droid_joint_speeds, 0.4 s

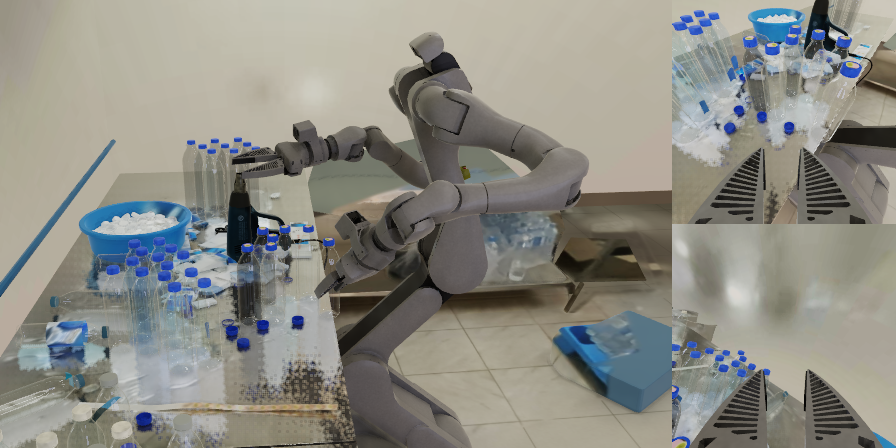R joints -100 -18 -25 -163 -25 -40 12, 322 -6 340, 90 43 -7, 43 -83 36, 52. L joints 143 38 -62 -134 -29 21 -64, 123 328 144, 42 -57 -71, -80 -60 1, 45. Base. Camera 226 1818 845, -7 -94 -34, -100 8 0

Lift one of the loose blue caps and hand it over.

[0.00, 0.00, 0.00, 0.00, 0.00, 0.00, 0.00, 0.57, -0.02, 0.07, 0.52, -0.08, 0.13, 0.01, 0.50, 0.62, 0.000, 0.000, 0.000]
